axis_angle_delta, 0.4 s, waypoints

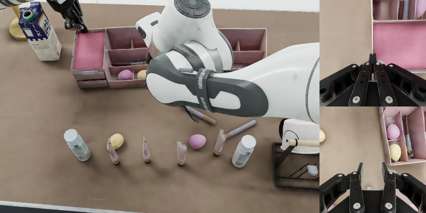R 500 102 141, 15 32 -94, 99 -4 15, 39. L 702 345 114, 3 -26 -96, -99 -12 0, 3. Camera -5 -3 863, 50 8 -86, 9 -99 -4

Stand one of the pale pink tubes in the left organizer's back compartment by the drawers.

right position: -6.8 -4.3 1.9; rotation: 0.93 0.22 -0.28 8.2; gripper: 3.9
left position: 0.0 0.0 0.0; rotation: 0.07 0.77 -0.63 0.1; gripper: 0.0
